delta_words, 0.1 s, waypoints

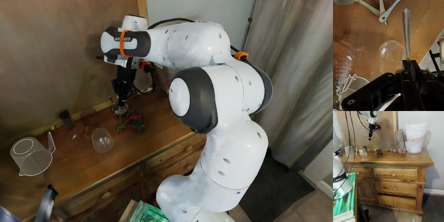R -197 642 659, -25 93 -28, 75 0 -67, 8. Camera 860, -1 73 69, 100 1 0

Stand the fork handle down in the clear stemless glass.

R left 11 up 11 near 8 tipnear 3 ccw 2 tipleft 2 close 8
